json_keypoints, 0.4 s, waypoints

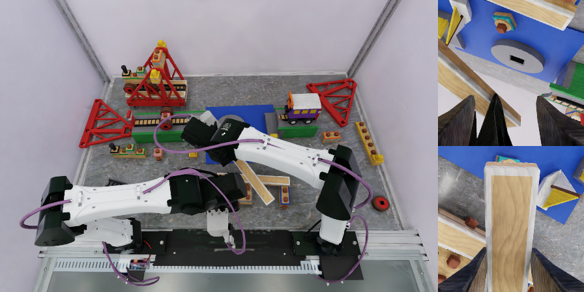R 252 -10 167, 58 -5 -81, 49 -77 40, 31. L 155 11 166, 38 -32 -87, -3 93 -35, 45. Camera -110 4 850, 49 3 -87, 1 -100 -3
{"right": {"points": [182.7, -3.5, 264.5, 239.7, 10.0, 156.7, 264.8, -29.7, 177.1]}, "left": {"points": [109.3, 49.1, 270.2, 154.1, 41.2, 154.6, 156.2, -19.1, 177.5]}}

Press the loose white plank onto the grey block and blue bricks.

{"right": {"points": [177.7, -0.8, 258.5, 229.0, 15.0, 149.5, 250.8, -13.1, 162.3]}, "left": {"points": [111.9, 57.3, 273.4, 156.3, 49.7, 157.5, 161.9, -10.6, 182.0]}}
